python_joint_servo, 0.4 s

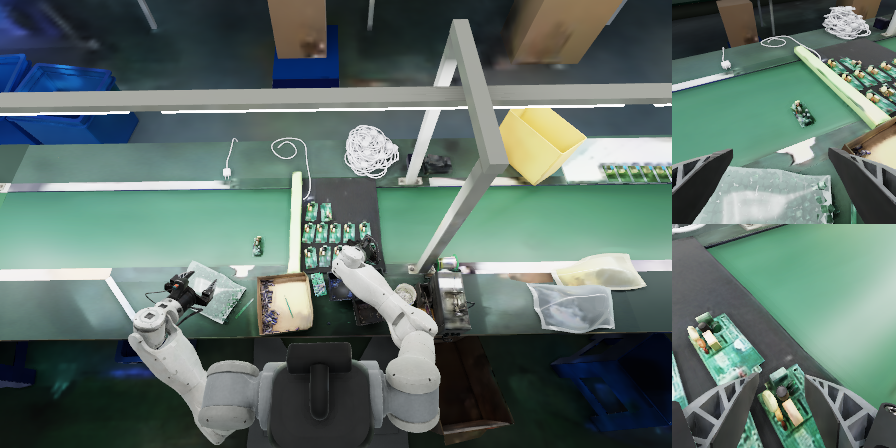R joints -55 -73 35 -71 81 3 -77, 538 -176 25, 56 -43 -71, -61 -80 0, 37. L joints 101 -73 -141 -115 19 36 -82, 356 413 206, 76 -27 -59, -37 -93 -6, 80. Camera -9 -37 1336, 45 0 -89, -1 -100 -1
right.servo_j([-0.955, -1.282, 0.614, -1.235, 1.405, 0.055, -1.342])
right.gripper.move(0.037)
left.servo_j([1.769, -1.275, -2.460, -2.002, 0.334, 0.632, -1.435])
left.gripper.move(0.080)

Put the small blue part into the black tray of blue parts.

right.servo_j([-0.990, -1.123, 0.689, -1.569, 1.558, 0.223, -1.412])
